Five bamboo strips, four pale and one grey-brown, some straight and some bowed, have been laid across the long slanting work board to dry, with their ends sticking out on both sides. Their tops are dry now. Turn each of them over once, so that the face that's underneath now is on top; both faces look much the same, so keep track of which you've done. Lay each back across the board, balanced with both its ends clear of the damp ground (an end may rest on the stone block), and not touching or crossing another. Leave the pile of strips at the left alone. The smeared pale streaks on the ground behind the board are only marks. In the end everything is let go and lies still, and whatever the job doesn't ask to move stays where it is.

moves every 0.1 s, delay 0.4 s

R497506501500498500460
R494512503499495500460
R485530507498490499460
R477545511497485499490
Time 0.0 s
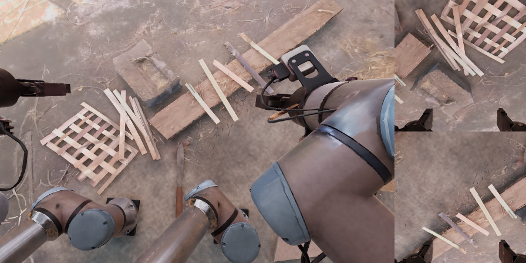C575 R548605297503588547400500506088 L405605307503588547400499508088

R468565516496481499472
R461579519495478499486
R457589521495477499500
R454595523495476499500
R453598523495476498500
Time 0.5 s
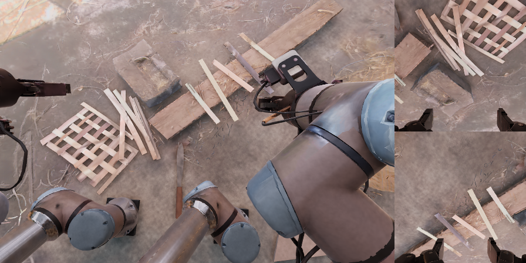C575 R545611298500589546400500499055 L405605307503588547400499508088

R452600523495476498500
R453601523495476498500
R453601523495475499500
R455601523495475499500
R457600523495476499500
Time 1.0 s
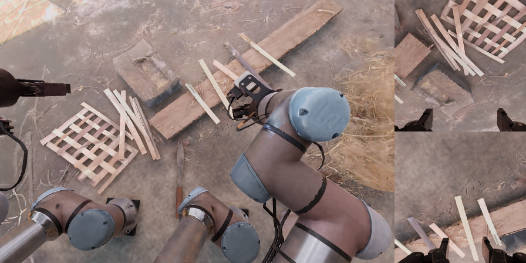C575 R533637305491591540403501476048 L405605307503588547400499508088

R462591521496479499500
R468582519497483499500
R476564514498488499500
R483548511499493499500
R489531507499496500500
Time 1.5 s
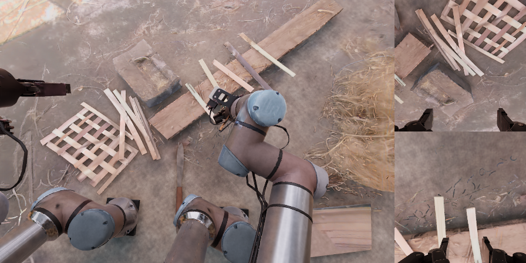C575 R519667312483593532412500452048 L405605307503588547400499508088

R493519504
R496510502
R498505500
R499503500
R499502500
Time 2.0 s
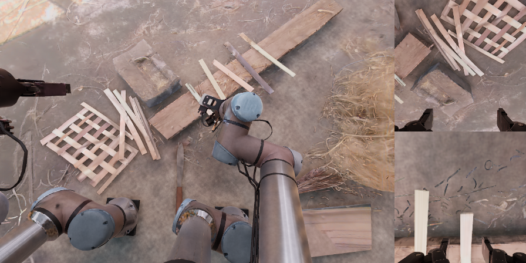C575 R513685316480594528418500442048 L405605307503588547400499508088

hold
hold
hold
hold
hold
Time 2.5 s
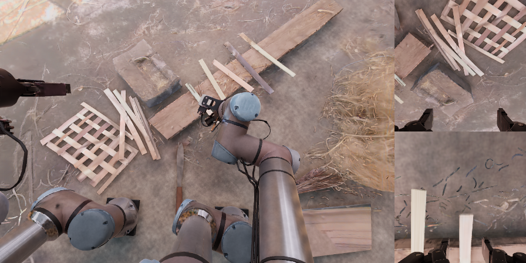C575 R512687317480594527419500442048 L405605307503588547400499508088

R499503501
R499507502
R496517505
R495526507
R494531509
R493533509
R494527508
R495522506
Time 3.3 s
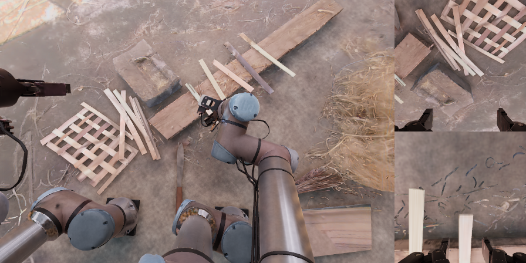C575 R511689317480594527419499442048 L405605307503588547400499508088

R497514504
R499509502
R500505501
R500502500
hold
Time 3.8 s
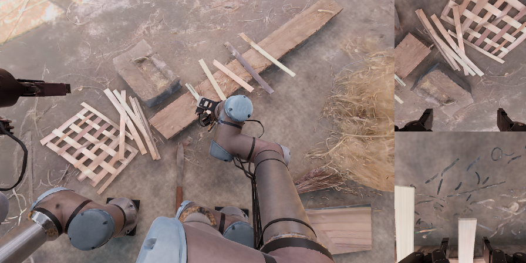C575 R509697320480594527419499442048 L405605307503588547400499508088

hold
hold
R501500500500500499460 L500500500500500500471
R500499500500500500460 L500500500500500500471
R500499500500500500460 L504497502500500496471
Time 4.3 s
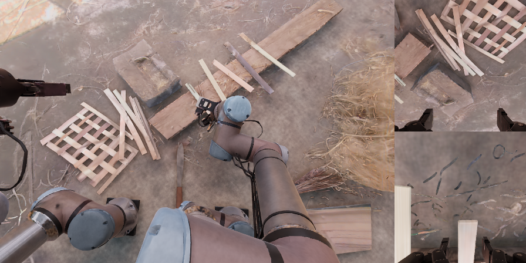C575 R509699320480594527419499442048 L405605307503588547400499508088

L508494504500499492490
R500495500500500500464 L524498512501498483485
R500491501500500500478 L538503520501498475500
R500480501498500502478 L555513529501497469500
R501470502497500505478 L566522535501497465500
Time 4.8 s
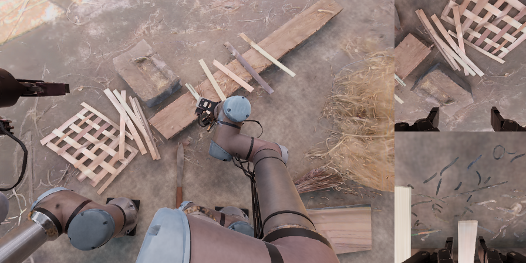C575 R509699320480594527419500442030 L405605307503588547400500508066

R501459502489499514490 L574529539501497463500
R501450501483499522490 L578533541501497462500
R502443501477499530490 L580536541501497462500
R502438501473499535490 L580537541501497461500
R503435502471499538490 L580538541501497461500
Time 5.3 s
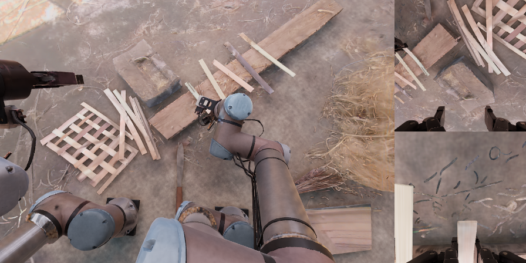C575 R509695320478594525419497442022 L417607313524584548403525506059

R504434502470499539490 L580538540501497461500
R505433503469499540490 L580538540500497461500
R507433504469499540490 L580538539500497461500
R509433506469499540490 L580538539500497461500
R510434507469499540490 L580538539501497461500
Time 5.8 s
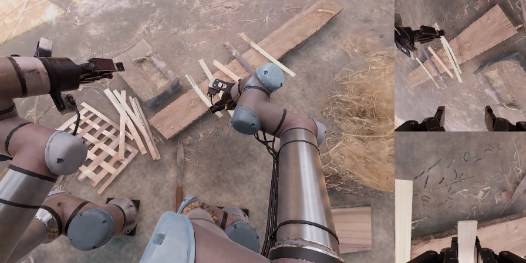C575 R509680320451587502426460445022 L441617327553567551420561503059

R512435508469499540490 L580537540501497461500
R513436509468499540490 L579536540501497461500
R513442509469499539490 L577532539501498461500
R513448509470499538490 L573529539501498462500
R511460508476500531490 L564523535501498469500
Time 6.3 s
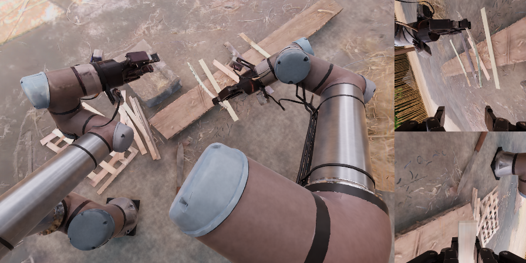C575 R511660320421557477452419465022 L465628341573540554451587502059

R510470507482500524490 L556519531501499475500
R507481506488500515490 L542513524500499484500
R505489504493500509490 L532509518500499490500
R503494503496500504490 L520505512500500495500
R502498502 L512503507
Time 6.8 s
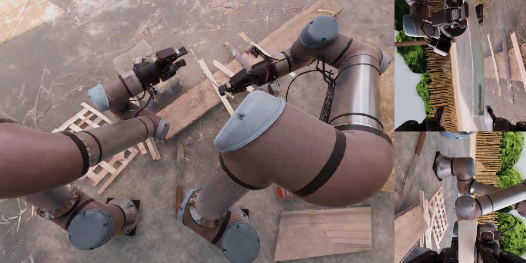C575 R514644322408513464488401493022 L487637353582509557487599502059

R502499501 L506501504
R501500501 L503501502
L502500501
hold
hold
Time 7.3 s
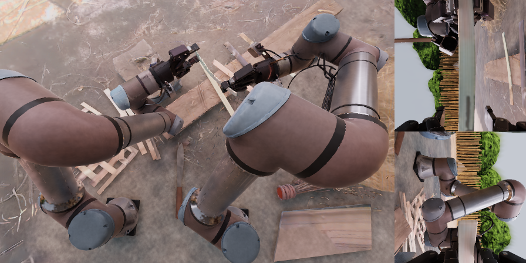C575 R515640323407501463498400502022 L496640359582500558498600503059

hold
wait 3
L500500500500499500460
L500500500500500500460
L500500500500500500460
hold
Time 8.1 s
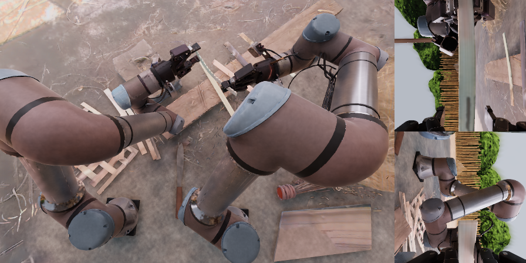C575 R516640324407501463498400502022 L497640359582500557498600503059

L500501500500500500460
L500501500500500500471
L500501500500500500478
L500500500500500500478
R500500500500500500527 L500500500500500500478
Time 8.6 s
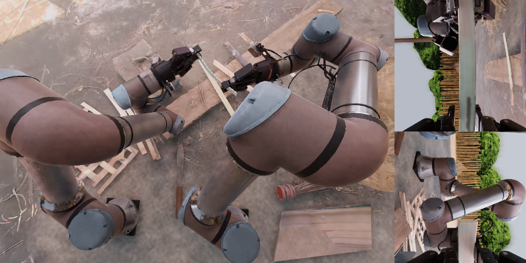C575 R516640324407501463498400502022 L497640359582500558498600503026

R501500500500500500527
R504500502501500500527
R508500503501500500527
R518502506505501494521 L497502499498500502490
R527505509508502488507 L494505497497500504490
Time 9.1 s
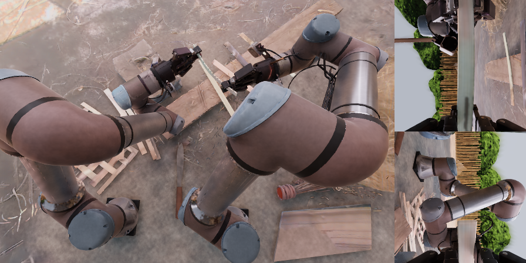C575 R516640324407501463498400502022 L497640359582500558498600503022

R536515511515503479500 L490517497490499513490
R542521511520504471500 L487526498484499522490
R540533508524504465500 L487541501478499530490
R536543505526505462500 L487553503474499536490
R528551502527505460500 L488561505471499540490
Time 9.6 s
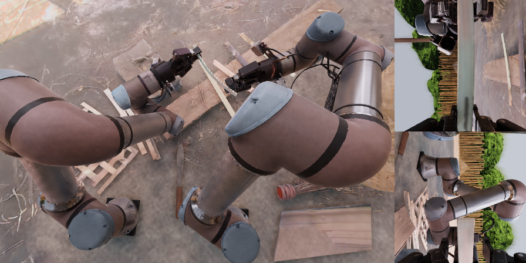C575 R519641325407506464494400499049 L497641359582502558497600501022

R520556499528505459500 L488566505470499542490
R512558498529506459500 L490567504469499543490
R506559497529506459500 L492566504469499543490
R501560498529506459500 L492566504469499543490
R498559499529505459500 L493565503469500543490
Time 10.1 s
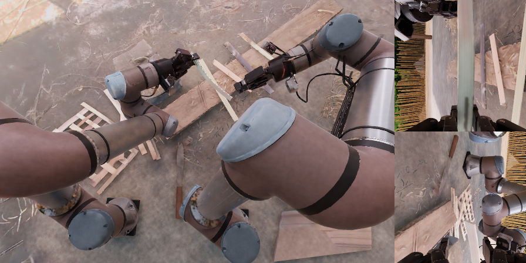C575 R529651327414545474461411476049 L494654360575539554467592479022

R496558501529505459500 L493564502469500543490
R494557503529505459500 L494564502469500543490
R494550505527505461500 L494560500470500541490
R494544507526505463500 L495555500472500539490
R495532506520504472500 L496546499479500530490
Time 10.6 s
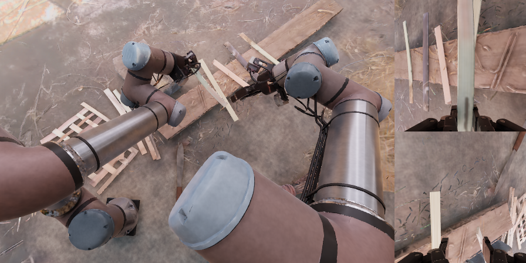C575 R531670326441581498427446457049 L492674362547582534434558452022

R496523505515503480500 L497538499485500522490
R498514504509502488500 L498528499491500513490
R499508502505501494500 L499521500495500507490
R500504501503501497500 L500513500498500504490
R500503500 L500508500
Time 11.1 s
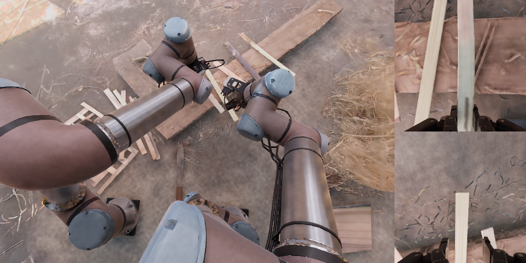C575 R530685327476594524413490452049 L490693362509599506420511442022

L501504500
hold
hold
hold
hold
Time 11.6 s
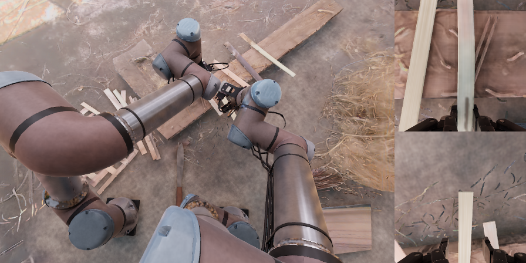C575 R529687328484594530412500453049 L490699362501600500419501441022

hold
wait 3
R501500498 L500499500500500500520
R502500496 L500499500500500500520
R506503489 L499493500500500500520
R509505483 L499487500500500500520
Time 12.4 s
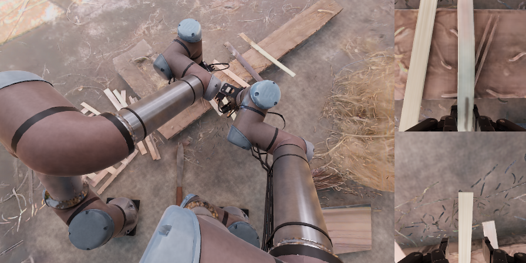C575 R529688328484594530412500453049 L490699362500600500419500441022

R511513480 L497471499500500500514
R511520479 L496456498
R508526484 L494449496
R505529489 L492447495
R502528495 L491456495
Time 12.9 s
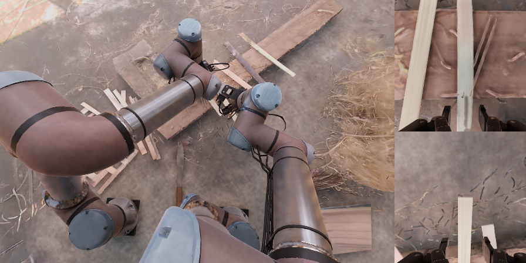C575 R530689326484594530412500453049 L490698362500600500419500441042

R500525499 L492465495
R500520501 L494477497
R499515502 L496485498
R499510502 L497491499
R499506501 L498495500
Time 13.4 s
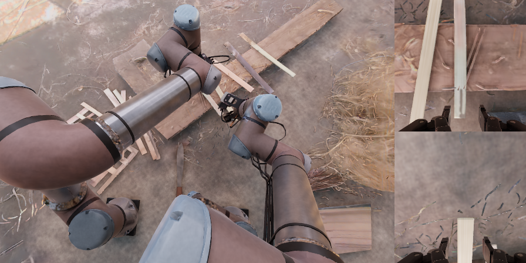C575 R532696322484594530412500453049 L488685360500600500419500441042

R500503501 L498497501
L499498501
L499498501
hold
hold
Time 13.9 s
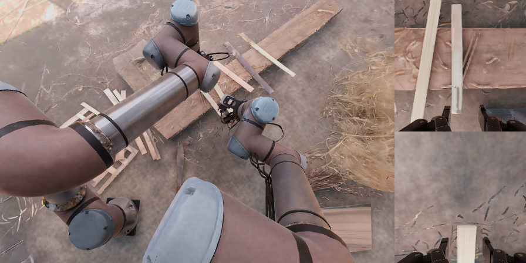C575 R532700322484594530412500453049 L487681360500600500419500441042

hold
hold
hold
hold
R500499500500499500460 L500501500500500500517
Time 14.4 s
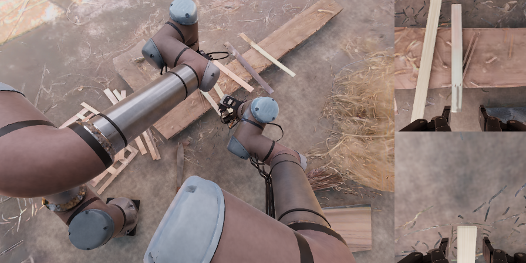C575 R532700322484594530412500453049 L487680360500600500419500441042

R500499500500499500460 L500501500500500500517
R500499500500499500460 L498499498502500496517
L496498496505500493517
R500494500500500500463 L489493491511500484500
R500490501500500500476 L484487486516500478500
R500480501498500503477 L479478482520500472500
R500471500496500506477 L476470478523500468500
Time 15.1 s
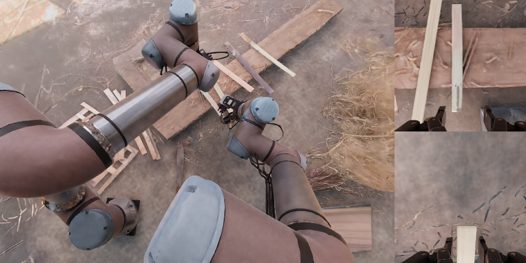C575 R532701322484594530412500453031 L487680360501600501419501441057

R500459500490499515490 L480461478524500466500
R500450499484497523490 L484453479525500465500
R500443498479496531490 L493448484525500465500
R501438498476496537490 L501444489525500465500
R501434497474496540490 L511444496525500465500
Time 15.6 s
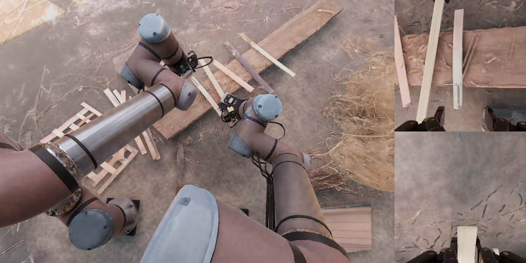C575 R532697322481594528412497452024 L483676356523596517423529444059

R502433497473496542490 L519445501526500465500
R503432497472496543490 L526449507526500465500
R504432497472496543490 L531453511525500465500
R504432497472495543490 L536459515525500465500
R505433497472495543490 L539463518525500465500
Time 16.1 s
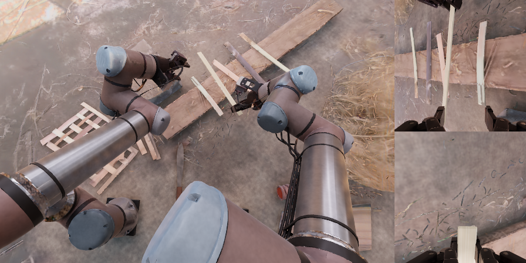C575 R532681321452588507421460454024 L481660353555573540441568456059

R505434496472495543490 L540471520525500465500
R506435496472495543490 L541476521525500466500
R504441495472496542490 L536484519520500472500
R503447494473496541490 L531490517516501478500
R500460494478497533490 L524495513510501486500
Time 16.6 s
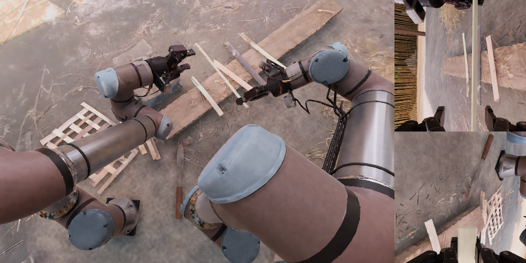C575 R533661320420557481450419468024 L491646358575536556471593478059

R498472494484497525490 L518498510506501492500
R498484496490498516490 L512499506503500496500
R499492497494499509490 L507500503
R499497498497499504490 L504501501
L503501500
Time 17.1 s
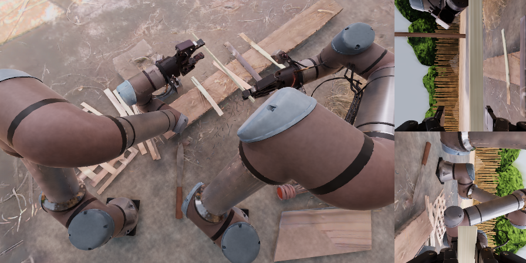C575 R534644318406512468490401493024 L501641364580503560497600498059

L502501500
hold
hold
hold
hold
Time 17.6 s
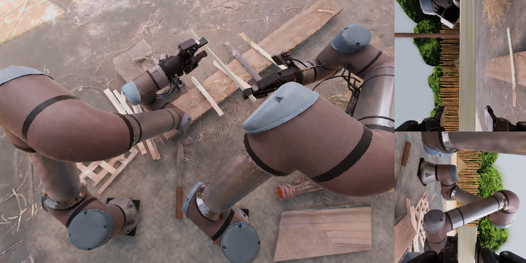C575 R533640317406500466500400499024 L503641365580500560500600500059

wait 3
L500502500500500500460
L500503501500500500460
L500503501500500500460
L500503501
L500502500500500500460
L500501500500500500471
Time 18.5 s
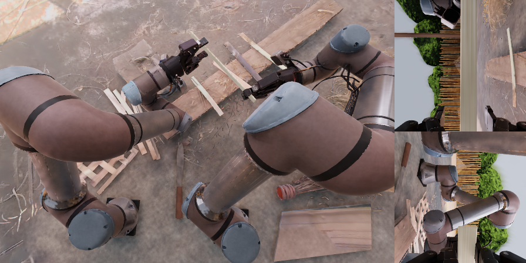C575 R533641317406500466500400500024 L504641365580500560500600500059

L500500500500500500477
L500500500500500500477
R500499500500500500528 L500500500500500500477
R501499500500500500528
R505499502500500500528
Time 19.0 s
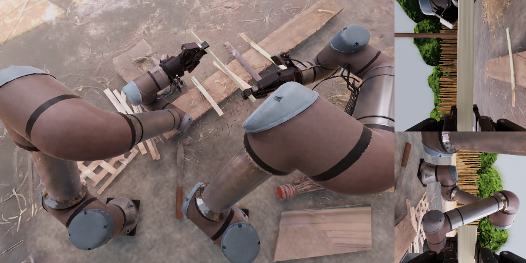C575 R533641317406500466500400500024 L504642365580500560500600500023

R509500503500500500528
R520503508505500495523 L497503499498500502490
R529506513509499490508 L495505497497500504490
R539514520517499481500 L493517499490500513490
R546520526523498474500 L491527501484500521490
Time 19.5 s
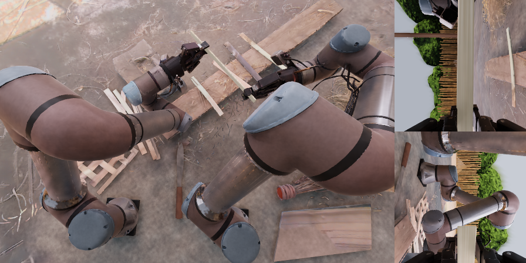C575 R533641317406500466500400500036 L504642365580500560500600500023

R547529532528497469500 L492541505477500530490
R546534535532497466500 L494551508473500536490
R541541538533497464500 L495559509470500540490
R537546540534497464500 L496563510469500541490
R529551540534497463500 L498563509469500542490
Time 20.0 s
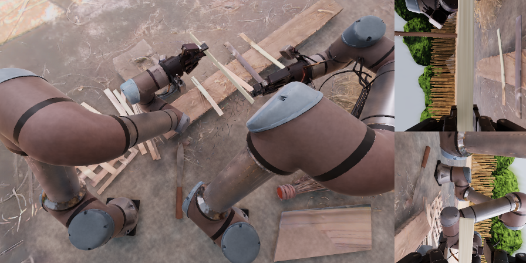C575 R542644322407516466487402487052 L503645365580512560491599493023

R523555540534497463500 L499564509469500543490
R517558538534497463500 L499563507468500543490
R512560536534497463500 L499563506468500543490
R506560533534497464500 L499562505468500543490
R502560531534497464500 L498563503468500543490
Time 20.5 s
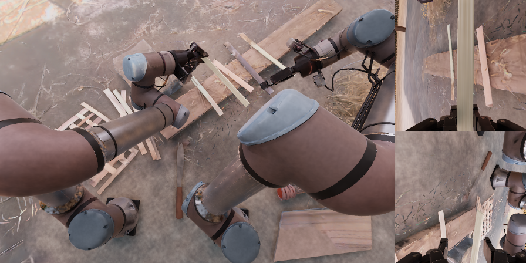C575 R554657333422558477455423455052 L502663369565558549454581464023

R498554526532497465500 L497557502470500541490
R496549522531497467500 L497553500471500539490
R495537515523498475500 L497544499478500530490
R495527510517498482500 L498537499484500522490
R496517506510499489500 L499528499491500513490
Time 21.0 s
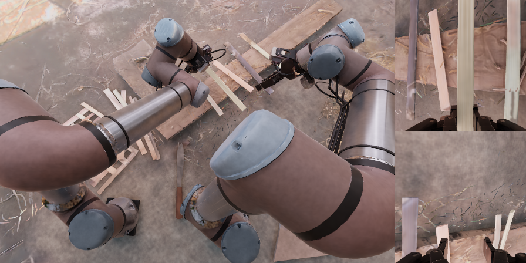C575 R557675344451587501435464433052 L502683371531593523427538443023

R497510503506499494500 L499521499495500507490
R498505501503500497500 L500513500498500504490
R498503500 L500508500
L500504500
hold
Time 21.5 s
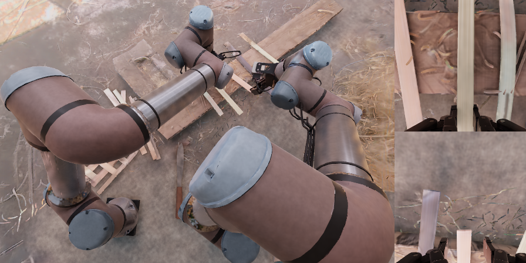C575 R556686348473594521432497427052 L501696371502600501421503438023

hold
hold
hold
hold
hold
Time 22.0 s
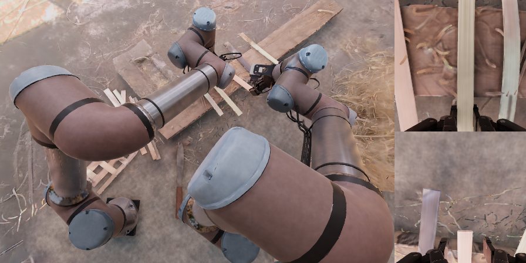C575 R556687349475594523432500427052 L501699371500600500421500438023

R499503501 L500500499500500500521
R498507502 L500499499500500500521
R495517505 L500493499500500499521
R492526508 L500487499500500499520
R490532509 L498471498500500499514
R490534509 L496455497
